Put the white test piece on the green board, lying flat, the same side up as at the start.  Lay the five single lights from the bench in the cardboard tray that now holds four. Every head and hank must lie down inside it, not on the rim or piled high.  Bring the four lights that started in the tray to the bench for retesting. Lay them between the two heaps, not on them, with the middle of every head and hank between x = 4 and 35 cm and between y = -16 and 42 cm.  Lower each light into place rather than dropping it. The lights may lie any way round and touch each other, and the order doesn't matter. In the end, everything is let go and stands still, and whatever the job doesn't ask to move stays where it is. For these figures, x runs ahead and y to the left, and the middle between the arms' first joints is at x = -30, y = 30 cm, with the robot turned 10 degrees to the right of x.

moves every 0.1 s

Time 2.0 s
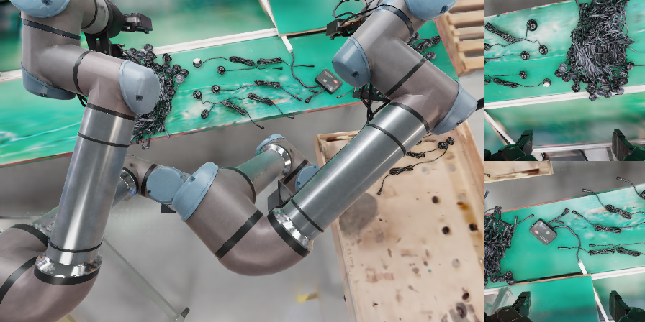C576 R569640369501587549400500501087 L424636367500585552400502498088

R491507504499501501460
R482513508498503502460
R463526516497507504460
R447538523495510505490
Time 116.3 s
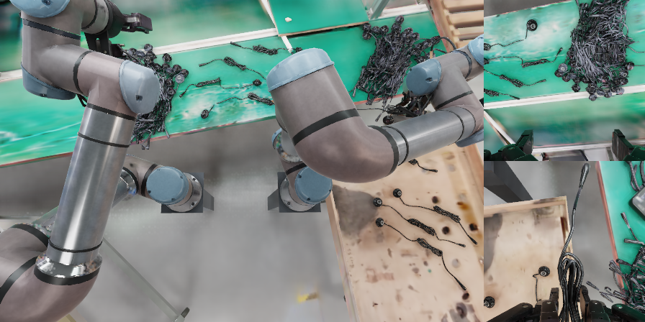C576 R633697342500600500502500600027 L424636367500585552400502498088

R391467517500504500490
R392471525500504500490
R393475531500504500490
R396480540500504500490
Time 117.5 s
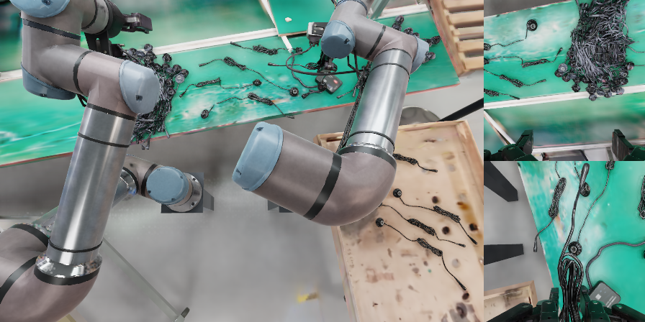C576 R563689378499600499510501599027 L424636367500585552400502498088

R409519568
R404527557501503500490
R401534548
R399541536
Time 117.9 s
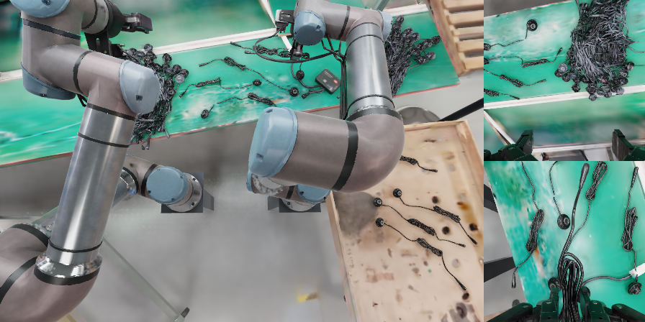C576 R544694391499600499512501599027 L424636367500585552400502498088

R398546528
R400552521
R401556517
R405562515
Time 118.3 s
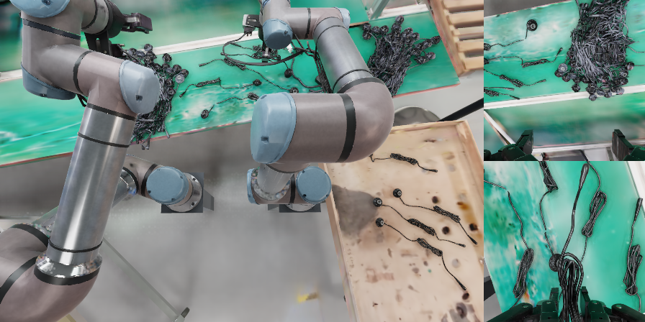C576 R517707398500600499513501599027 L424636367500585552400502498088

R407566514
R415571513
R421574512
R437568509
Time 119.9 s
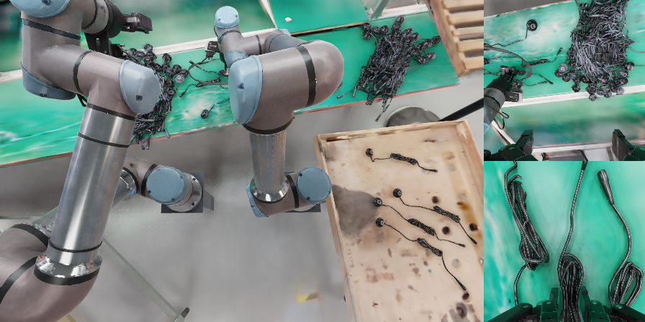C576 R484742403499600500513500599027 L424636367500585552400502498088

R501498500
R501498500
R501498500
hold
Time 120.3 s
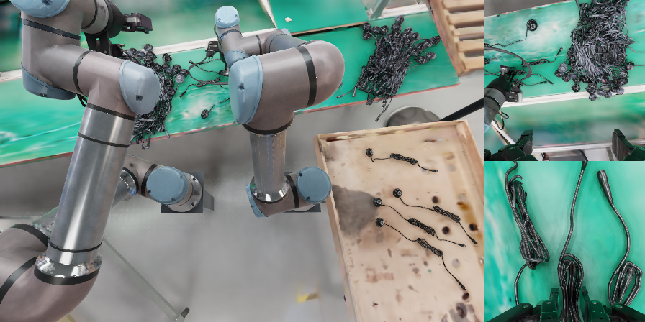C576 R485741403500600500513500599027 L424636367500585552400502498088

hold
hold
hold
hold
hold
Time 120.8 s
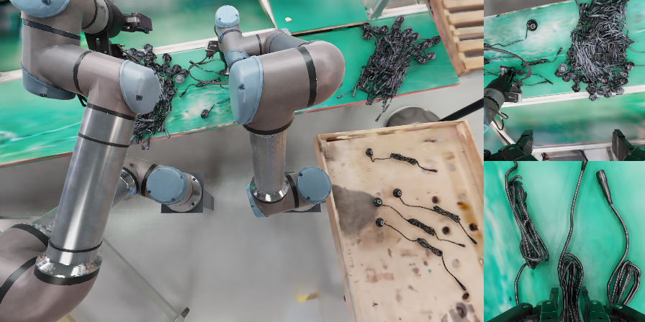C576 R485741403500600500513500599027 L424636367500585552400502498088

R499501500500500500519
R499500500500500500519
R499489500500500500519
R499477500500500500519
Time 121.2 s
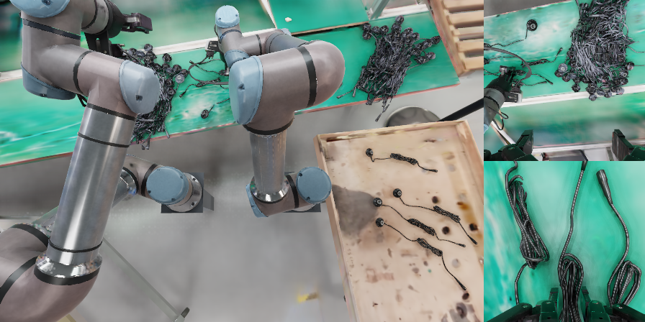C576 R485741403500600500513500599027 L424636367500585552400502498088

R504458497500501500518
R508441494500503500500
R526443481500505500500
R542450468500507499500
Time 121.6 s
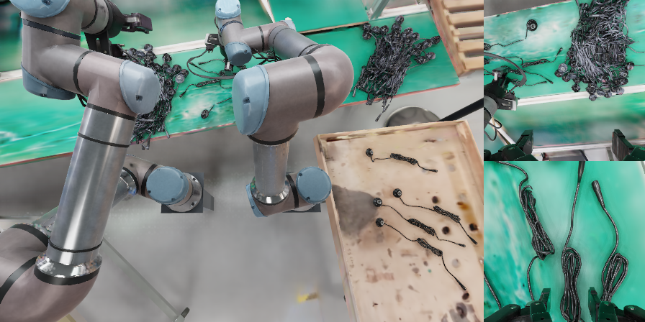C576 R487729401500600500515501599045 L424636367500585552400502498088

R559463455500509499500
R572475444500511499500
R579483439500512500500
R583487435500512500500
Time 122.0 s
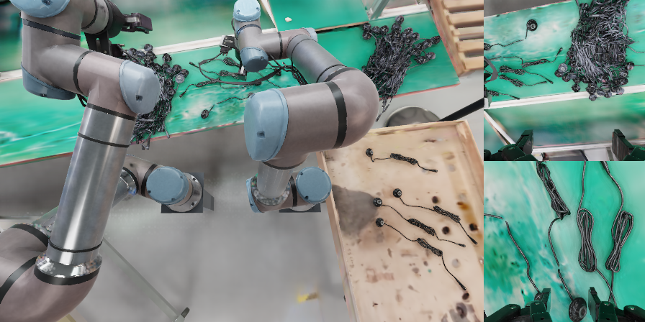C576 R503722389500600500523500597045 L424636367500585552400502498088

R582490436500512500500
R580491437500511500500
R567493446500509500500
R556495455500507500500
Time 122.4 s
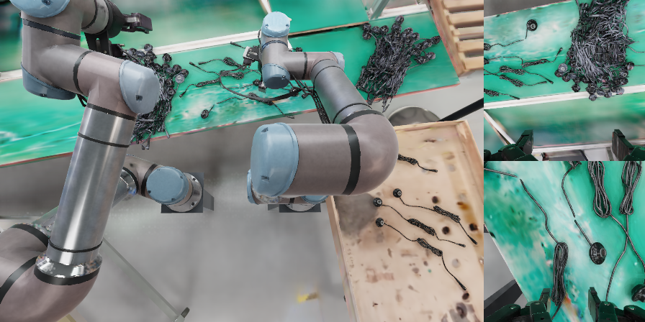C576 R522719375500600500532500595045 L424636367500585552400502498088

R538497469500504500500
R523498481
R512499489
R506500495
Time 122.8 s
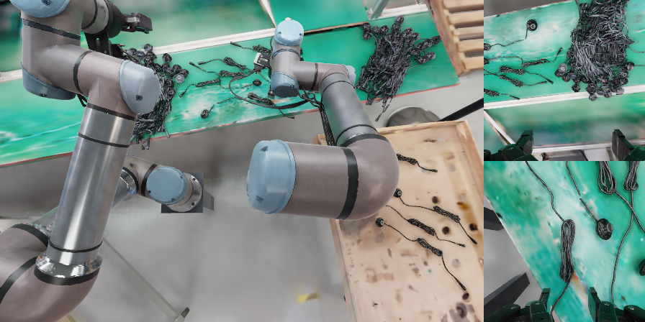C576 R529719369500600500535500594045 L424636367500585552400502498088

R503500497
R501500498
hold
hold
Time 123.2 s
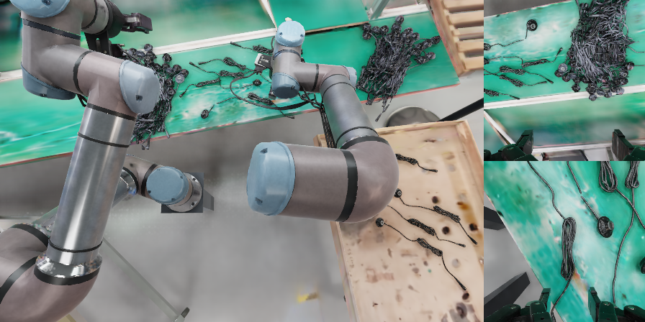C576 R530719369500600500535500594045 L424636367500585552400502498088

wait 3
R492509504
R484517507
R470534513500501500500
R459548517
R462554515
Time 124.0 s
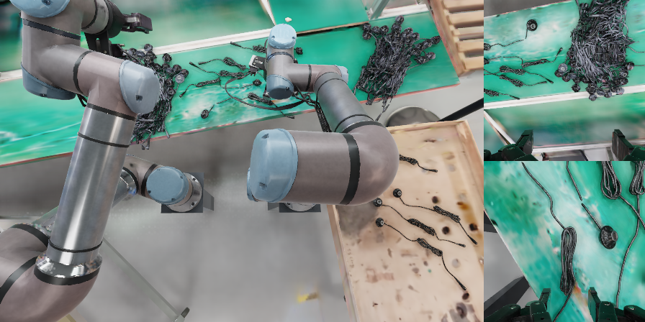C576 R524725371500600500535500594045 L424636367500585552400502498088

R469556512
R480551507
R488546504
R494533502
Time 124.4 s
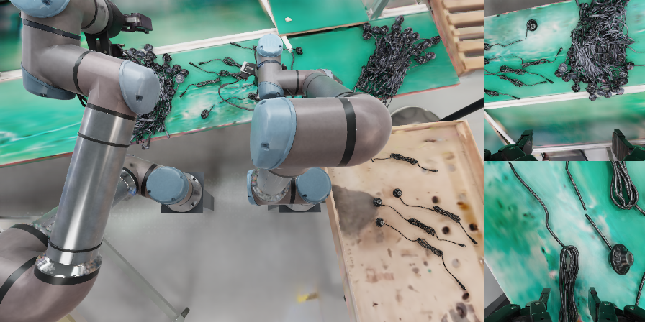C576 R518737373500600500536500593045 L424636367500585552400502498088

R497522501
R499513500
R499507500
R500503500
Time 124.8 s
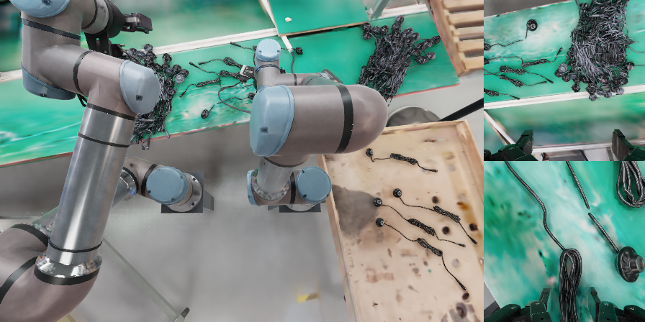C576 R518742373500600500536500593045 L424636367500585552400502498088

hold
hold
R500497500
R500497500
R500497500
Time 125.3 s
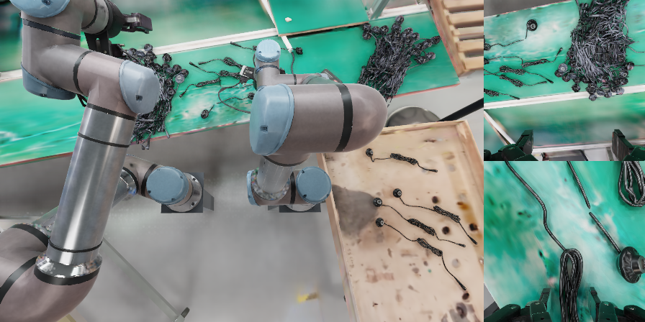C576 R518743373500600499536501593045 L424636367500585552400502498088

R500498501
hold
hold
hold
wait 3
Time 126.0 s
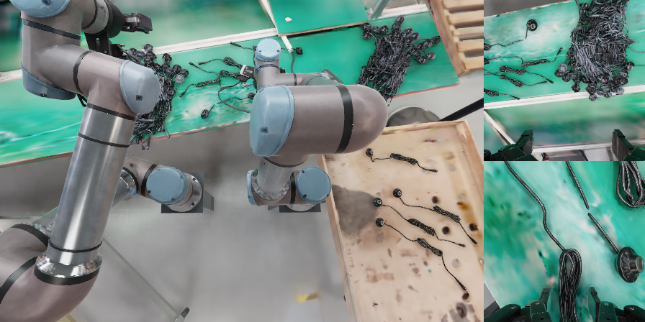C576 R518742373500600500536500593045 L424636367500585552400502498088

R500500500500501500460
R500500500500501500460
R500500499500501500460
hold
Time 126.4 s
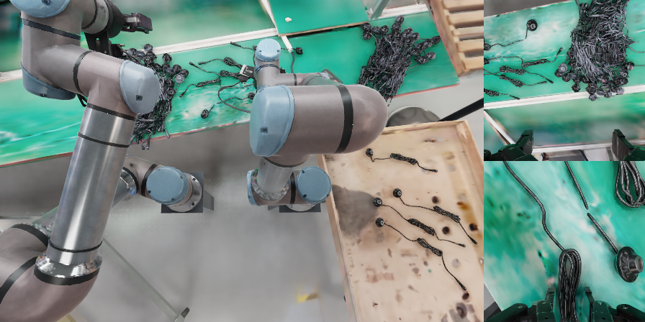C576 R518742374500600500536500593028 L424636367500585552400502498088

R500487499500500500465
R500474499500500500478
R500448499500500500478
R500425500500500500478
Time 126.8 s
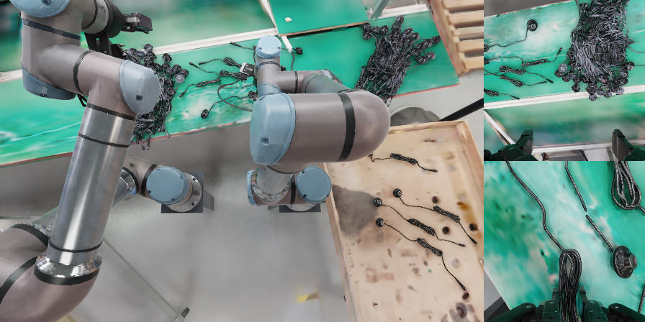C576 R518736373500600500536500593022 L424636367500585552400502498088

R500406500
R500394500
R500386499
R500382498
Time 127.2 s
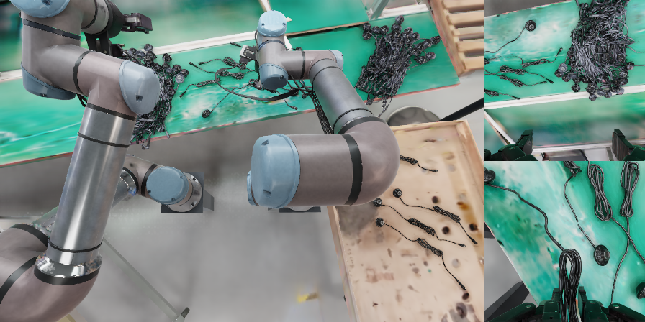C576 R518716374500600499537500593022 L424636367500585552400502498088

R500383498
R500384498
R500401497
R500417497
